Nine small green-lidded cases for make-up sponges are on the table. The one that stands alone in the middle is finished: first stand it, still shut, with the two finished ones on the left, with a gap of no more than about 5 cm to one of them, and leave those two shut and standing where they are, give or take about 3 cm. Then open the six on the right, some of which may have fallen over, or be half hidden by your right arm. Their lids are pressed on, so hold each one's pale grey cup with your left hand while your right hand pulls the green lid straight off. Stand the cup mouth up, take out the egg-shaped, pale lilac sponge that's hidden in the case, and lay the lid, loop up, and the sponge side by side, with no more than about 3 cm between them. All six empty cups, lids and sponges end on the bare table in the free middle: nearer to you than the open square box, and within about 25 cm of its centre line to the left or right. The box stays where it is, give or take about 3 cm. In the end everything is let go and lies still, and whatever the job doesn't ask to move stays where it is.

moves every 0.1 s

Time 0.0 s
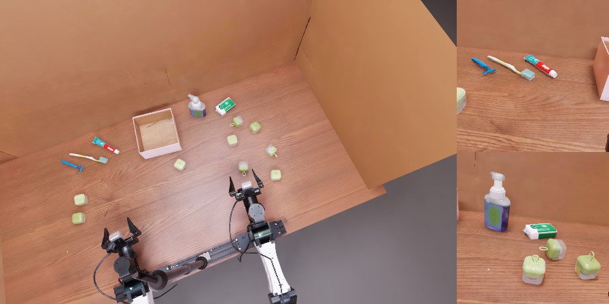C572 R516808328472507596594483529091 L391813279457513589590495544091

L503501504499502500500
L506502508497503500500
L509501512497504501500
L509500512497504501500
L507497511497503502500
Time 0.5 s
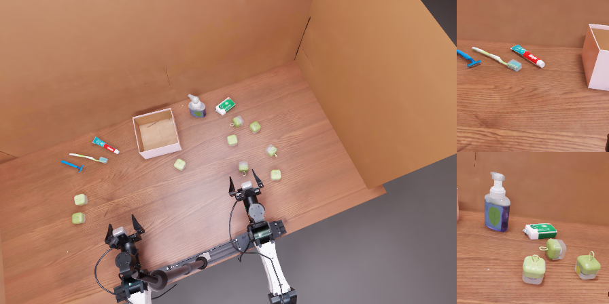C572 R516808328472507596594483529091 L395816283463519591592496538091

L506495511497503502500
L507491512498503503500
L507486513500504503500
L507482514501504504500
L507480516501504504500
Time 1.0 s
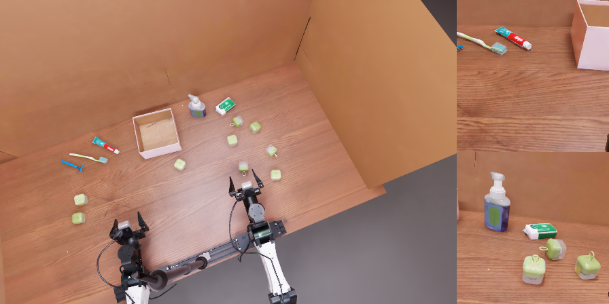C572 R516808328472507596594483529091 L399821287469527591595498532091

L509480517501505504495
L509481518501505503495
L509480519501505503500
L510480521500505503500
L511480522500506503500
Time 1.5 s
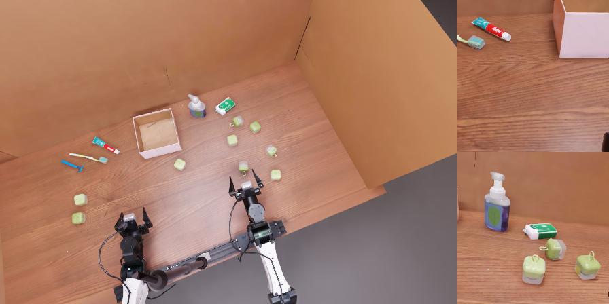C572 R516808328472507596594483529091 L404822292477534591597501524087

L511480523501506503500
L512481524501507503500
L513482526500508503500
L515481528500508503494
L517481529500509503494
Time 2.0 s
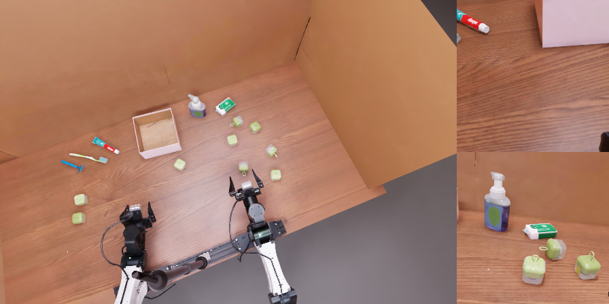C572 R516808328472507596594483529091 L409824299484543589599505516083

L519482530500510502500
L520483531499511502500
L521484533498512501500
L522486533498512501500
L524487533497513501495
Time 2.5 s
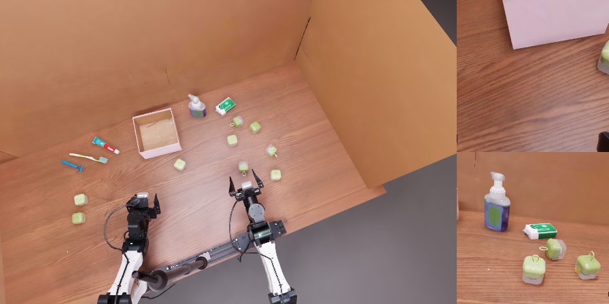C572 R516808328472507596594483529091 L416825309494551586600506503080

L525488533496513501495
L525487534497513501500
L524487534498513501500
L524488533497513501500
L524489532497513501500
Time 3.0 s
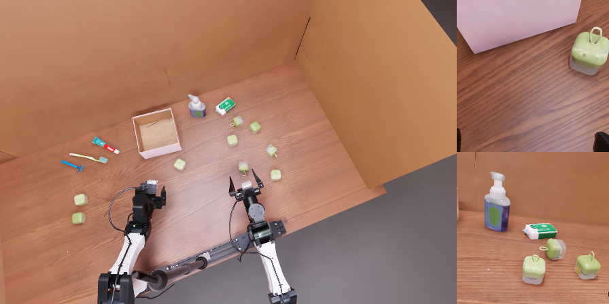C572 R516808328472507596594483529091 L424827319506562578599506488077

L524488532498513501495
L523488531498513500495
L522488530498512500500
L522488530499512500500
L522488529499512500500
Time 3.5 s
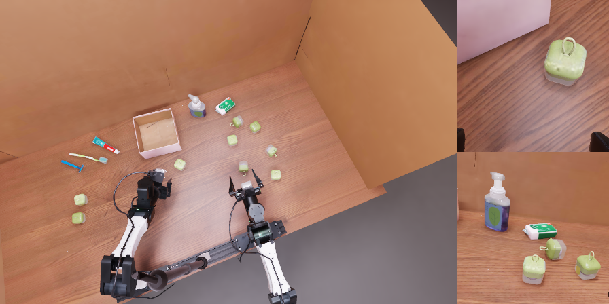C572 R516808328472507596594483529091 L431828328515570570597505475073

L522489528499511500500
L521489528499511500500
L521489527499511500500
L520489527499511500495
L520489526499511500495
